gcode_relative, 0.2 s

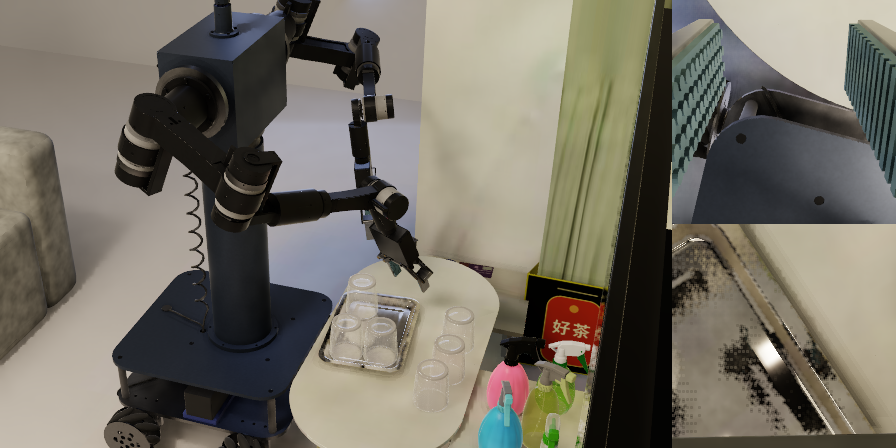R 515 -19 142, 20 39 -90, 88 -47 -1, 82. L 349 193 134, 12 3 -99, 27 -96 0, 40. Base. Camera 926 -1842 1408, -27 82 -51, 95 31 0

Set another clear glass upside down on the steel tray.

T1 G91 G1 X50.6 Y-12.9 Z-1.8 A0.4 B-0.4 C-7.5 S84.1
T2 G91 G1 X0.0 Y0.0 Z0.0 A0.0 B0.0 C0.0 S39.9
